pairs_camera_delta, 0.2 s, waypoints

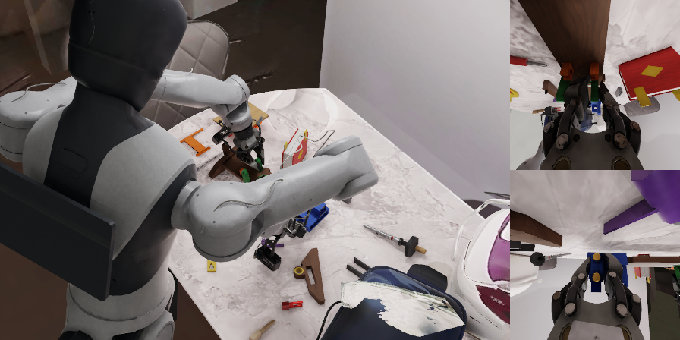R 121 158 1729, 45 22 87, -71 -50 50, 19. L 9 -18 1856, 33 74 59, 70 -61 38, 13. Camera 1398, 0 -69 -72

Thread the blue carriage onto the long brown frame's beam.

R: position x=-5 y=-4 z=+3 rotation rx=+0.1 ry=-0.1 rz=-0.1 grip=-19 | L: position x=+0 y=+0 z=+0 grip=-13
